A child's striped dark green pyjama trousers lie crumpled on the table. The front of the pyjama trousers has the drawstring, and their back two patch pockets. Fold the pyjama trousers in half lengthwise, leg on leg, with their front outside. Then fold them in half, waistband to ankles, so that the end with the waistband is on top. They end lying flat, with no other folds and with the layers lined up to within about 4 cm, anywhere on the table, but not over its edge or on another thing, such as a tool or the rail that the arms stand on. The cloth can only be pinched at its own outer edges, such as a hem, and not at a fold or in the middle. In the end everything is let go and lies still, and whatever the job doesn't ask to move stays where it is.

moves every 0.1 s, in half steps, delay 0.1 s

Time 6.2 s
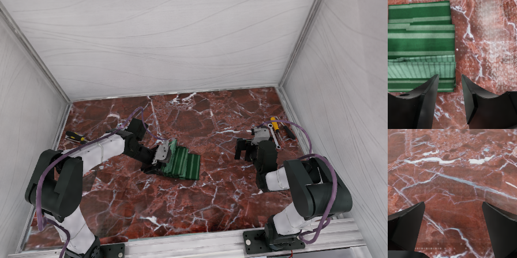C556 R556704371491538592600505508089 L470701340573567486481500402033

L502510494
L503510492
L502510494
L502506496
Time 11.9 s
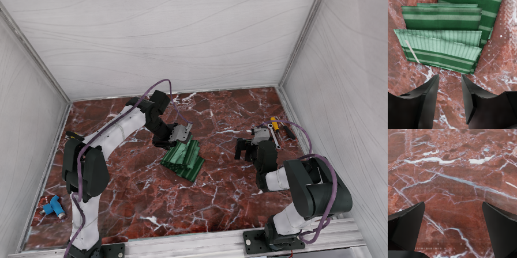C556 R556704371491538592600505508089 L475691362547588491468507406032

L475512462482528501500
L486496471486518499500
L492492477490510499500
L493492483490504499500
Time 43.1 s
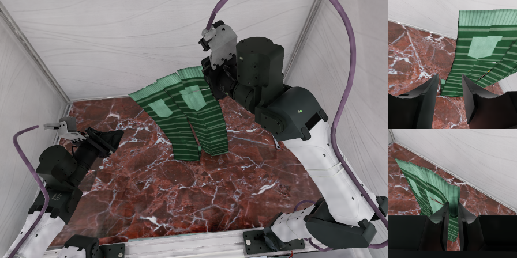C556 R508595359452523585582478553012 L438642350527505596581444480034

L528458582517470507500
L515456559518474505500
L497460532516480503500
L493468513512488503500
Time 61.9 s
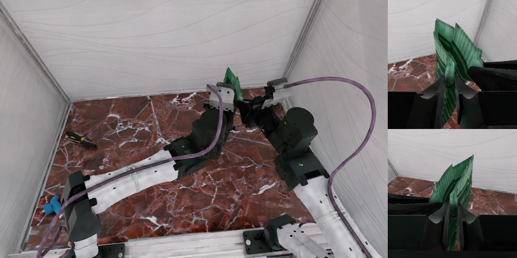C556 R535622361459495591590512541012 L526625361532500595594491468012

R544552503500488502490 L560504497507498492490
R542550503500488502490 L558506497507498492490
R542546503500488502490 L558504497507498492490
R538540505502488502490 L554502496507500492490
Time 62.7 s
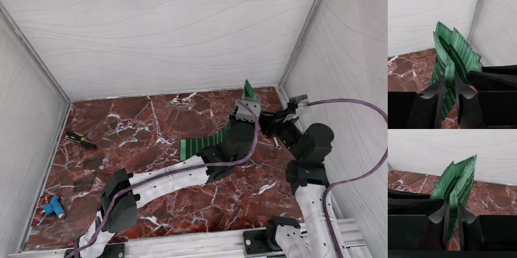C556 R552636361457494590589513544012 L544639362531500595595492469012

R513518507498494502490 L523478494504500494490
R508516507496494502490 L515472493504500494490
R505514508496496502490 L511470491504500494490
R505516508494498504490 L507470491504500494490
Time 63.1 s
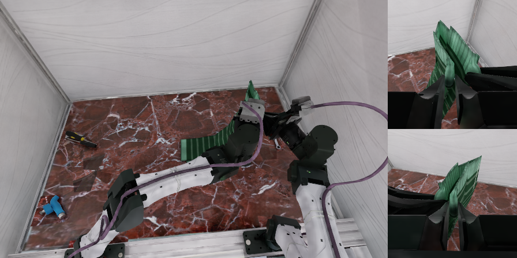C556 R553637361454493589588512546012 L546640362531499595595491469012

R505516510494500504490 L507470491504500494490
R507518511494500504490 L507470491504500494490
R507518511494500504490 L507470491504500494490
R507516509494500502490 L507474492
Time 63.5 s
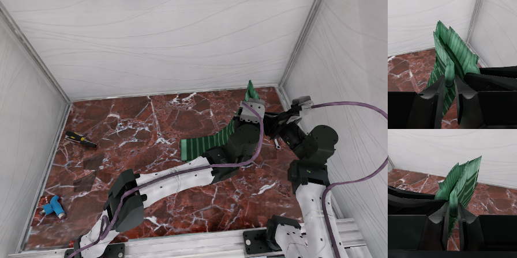C556 R553637361454493588588512547012 L546638362531498595595490469012

R506512504 L504482494
L502494498
hold
L500504502
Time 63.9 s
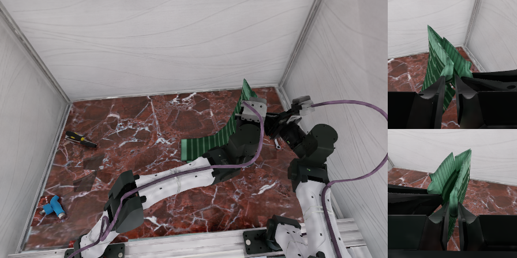C556 R554639362454494589588513546012 L547636361530496595595489470012

hold
hold
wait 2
R498514500498500498490 L496516500
R494526498498498496490 L494532500500498496490
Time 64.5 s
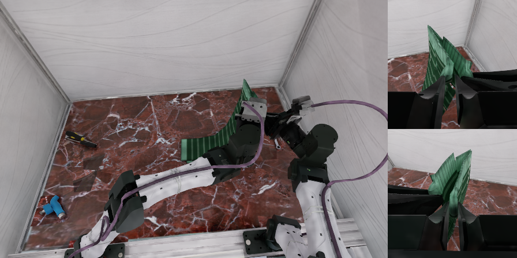C556 R554639362454495589588513546012 L547636361530496595595489470012

R488556495499496488490 L486570497499496490490
R482578495502492480490 L481606492497492488490
R470582494504490470490 L465614489498490480490
R456572495507484462490 L455592486499486468490
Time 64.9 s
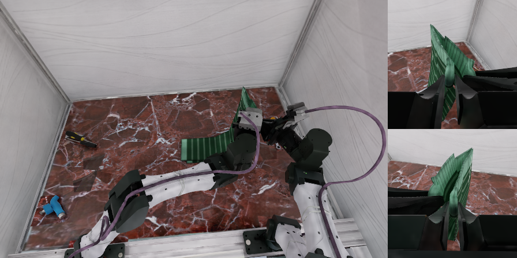C556 R553651361453502588587513547012 L545651361528497596595489472012

R440552495510482453490 L439566485500484454490
R434542499508482446490 L427546484498482446490
R424538500503484440490 L409526485497480438490
R420534502499484434490 L395506484495476433490
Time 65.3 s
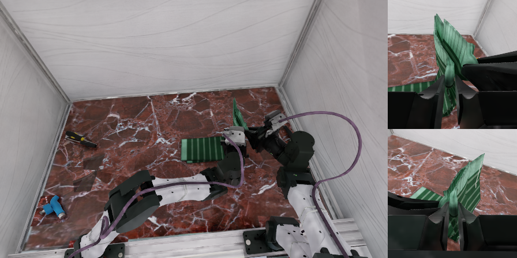C556 R540660359441511580580494559012 L536668359520496598595475480012

R419526506498486430490 L387488487494474427490
R423522508498486428490 L384478491492474423490
R429536508494488425490 L386494491488474425490
R433546509490488425490 L388516493486474429490
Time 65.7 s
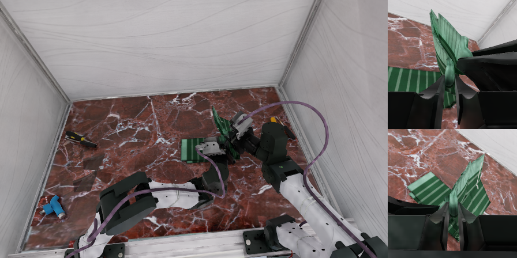C556 R525663358437529572568476569012 L524671355510496599587452490012

R437556507488488425490 L390540497479474434490
R439560505488488427490 L392558499477474436490
R442568503488486427490 L394572498473476440490
R440572501486486429490 L394584494470478443490
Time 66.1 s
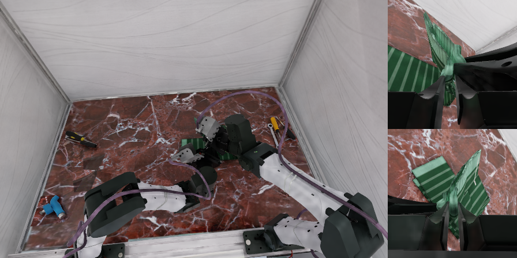C556 R509674358445558560546462580012 L510678354498505600566425505012

R444582500483486430490 L398598494468480445490
R446588500483488432490 L402608492468482445490
R452594498483490432490 L410616491468486447490
R456594499483490434490 L417620489468490447490
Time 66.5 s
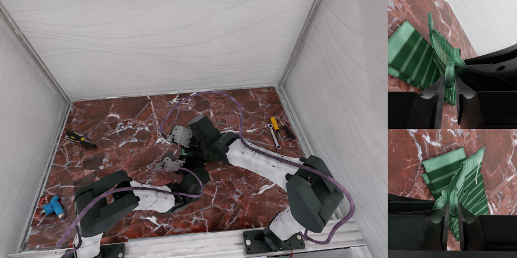C556 R499688358459577549529460587012 L499690353494518598547414519012

R470574498486492445490 L435602489471492456490
R486552497492494455490 L451588490477494464490
R502522496496498470490 L467564491484496477490
R509506493498498480490 L471548490487498489490
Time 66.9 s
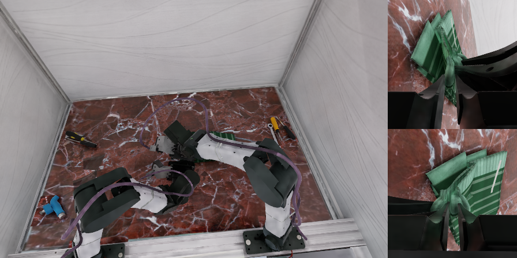C556 R492701359479588542516460590012 L492703353496530595525408530012

R509502491497498486490 L473532492490498495490
R507500491497496490490 L474524494492498499490
R505500490497496490490 L472524494494496502490
R503500492497496492490 L470522494494496504490
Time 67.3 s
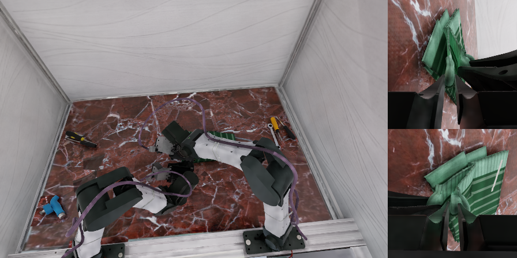C556 R493701359481589542515460591012 L492704352498532595522408532012

R501500492499498492490 L474520496496496504490
R502502494498498494490 L482512499
R504502496 L490506499
R504502498 L494504500
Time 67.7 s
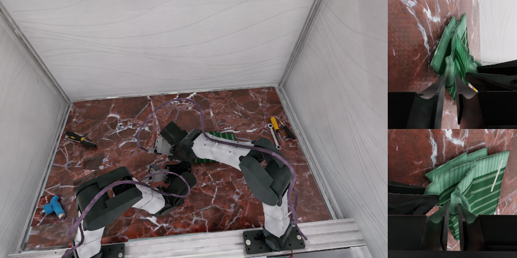C556 R493701358483590541512461591012 L490707352497534594522408534012

R504502500 L494502500
L496502500
hold
hold
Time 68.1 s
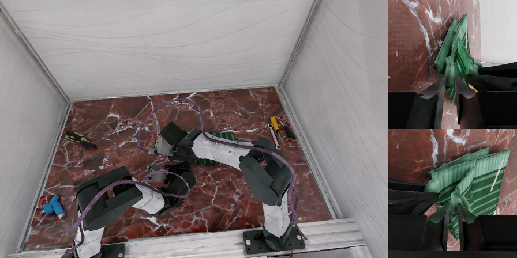C556 R493701358484590541512461591012 L489707352497534594522409534012

hold
hold
hold
hold
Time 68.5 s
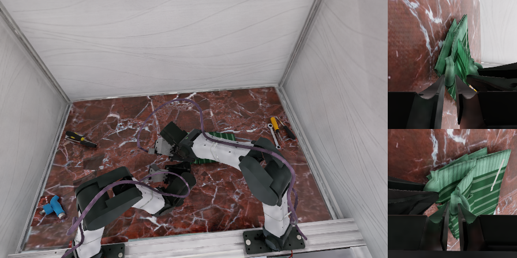C556 R493701358484590541512461591012 L489707352497534594522409534012

hold
hold
R498500500500500502514 L498500500500500502514
hold
hold
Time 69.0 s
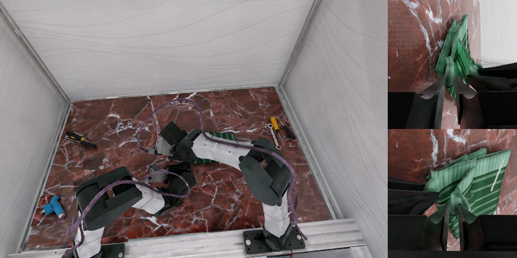C556 R493701358484590541512461591018 L489707352497534594522409534018

R498498500502500502491 L498500500500500502491
R498496500502500502490 L500500500500500502489
R498496500502500502493 L500500500500500500492
hold
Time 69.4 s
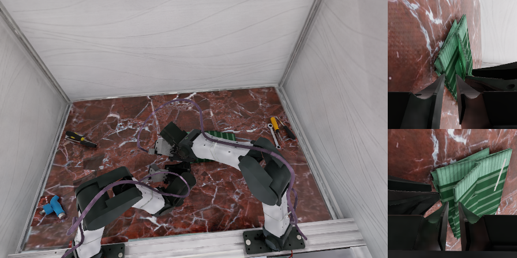C556 R493701358484590540511461591015 L489707352496534594523409534015

hold
hold
R500494500502500502509 L500496498500500500508
R500492498502500502509 L500496494500500500508
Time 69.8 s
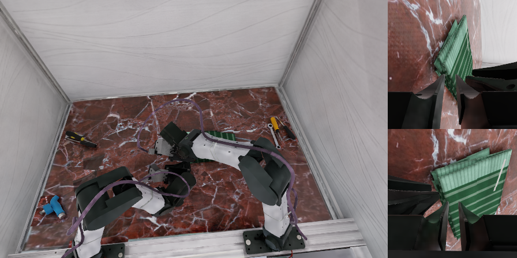C556 R493701358484590540511461591016 L489707352496534594523409534015

R503474490502500502507 L502490480500500500506
R507454483 L503484464
R520428477502506504500 L503478460500502502500
R532410470499510508500 L505468460500504502500
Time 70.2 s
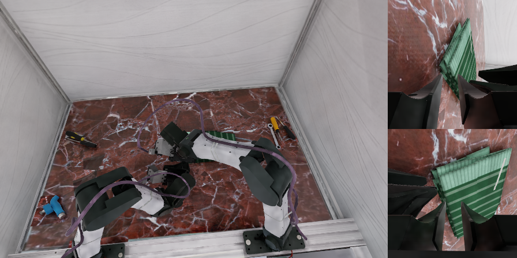C556 R494699357484590541512461591023 L487708349494535593526410535021

R568406479497530518500 L493464487493510515500
R599410492494546526500 L473468510486514529500
R636426501491568535500 L443464532476524552500
R662440505489582541500 L422464544464534569500
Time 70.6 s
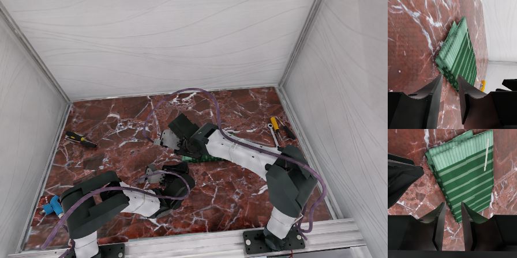C556 R502685356480587544527462588023 L485703348494537593534414537021

R659452491490586549500 L405458539458546579500
R646456479492586554500 L404450526453558583500
R631462466495584558500 L400440502451568580500
R619464461497582560500 L391436485450576578500
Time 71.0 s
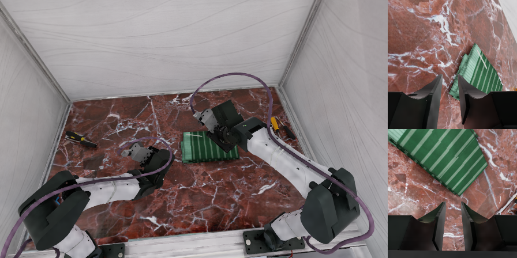C556 R530677357482583552570473566023 L465696357489550586565439545021

R598476460498572554500 L385432459452582572500
R573480464500562548500 L382428443452586568500
R534492475497538534500 L388426421457590561500
R505502484494518522500 L395422409462594555500
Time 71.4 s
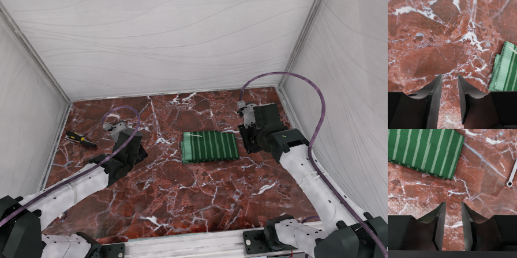C556 R549671351485577563595494530023 L440683353492567574594479529021

R491506493493506511500 L417430407469588542500
R490510495494502506500 L437436411473580532500
R494510496494502504500 L479458440482560519500
R494508496494500504500 L505474466489544507500
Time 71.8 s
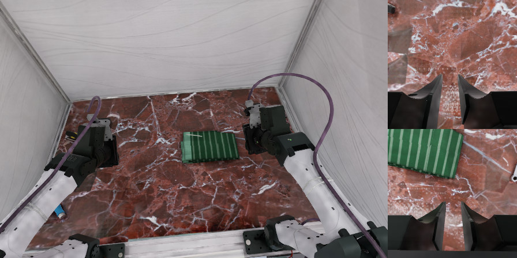C556 R549670351483576563596498528023 L425675342498575566600500503021

R494508496 L523484488496530500500
R496506496 L524482500500520496500
L523476508505512492500
L521474512507508491500
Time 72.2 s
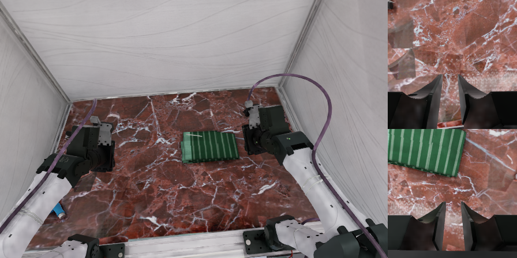C556 R548672350482578560596500528023 L424675337503580560599504490022

L519476514507506491500
L515482511506504494500
L509490507
L504496504
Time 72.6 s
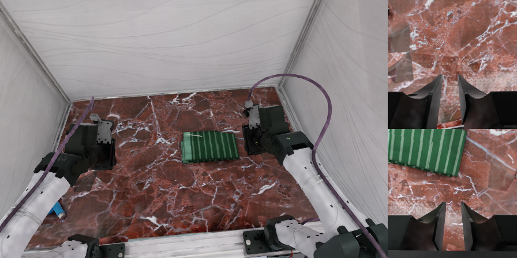C556 R548672350482578560596500528023 L426673339507578562599501488022

L502496506
L502496506
L500496506
L500498504
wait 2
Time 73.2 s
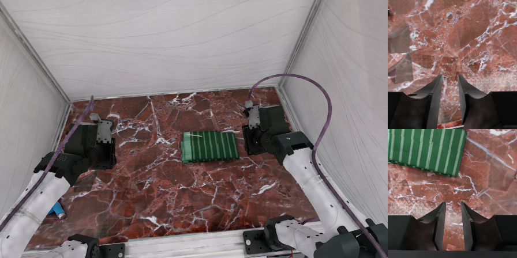C556 R548672350482578560596500528023 L426672339507578562599501488022

hold
hold
hold
hold
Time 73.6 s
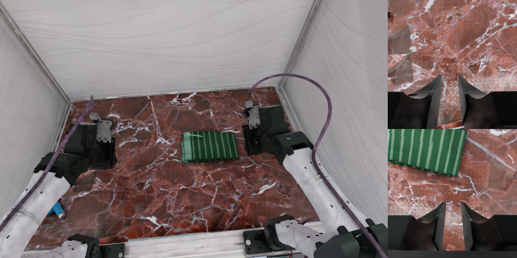C556 R548672350482578560596500528023 L426672339507577563599501488022

hold
hold
hold
hold
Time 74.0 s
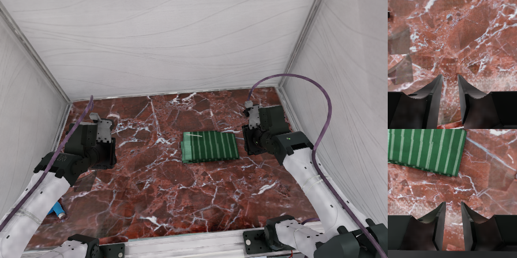C556 R548672350482578560596500528023 L426672339507577563599501488022

hold
hold
hold
hold
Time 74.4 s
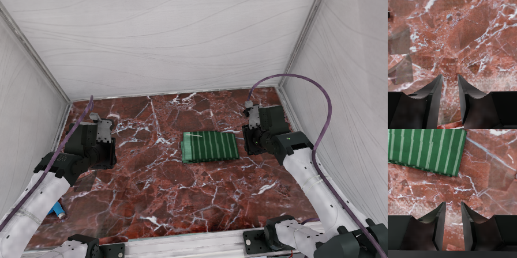C556 R548672350482578560596500528023 L426672339507577563599501488022

hold
hold
hold
hold
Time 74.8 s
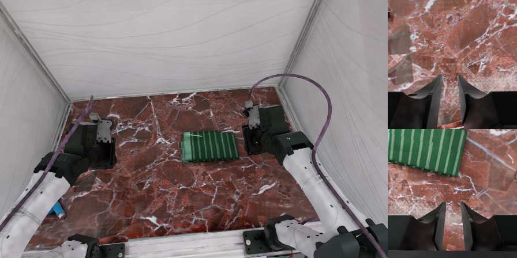C556 R548672350482578560596500528023 L426672339507577563599501488022

done
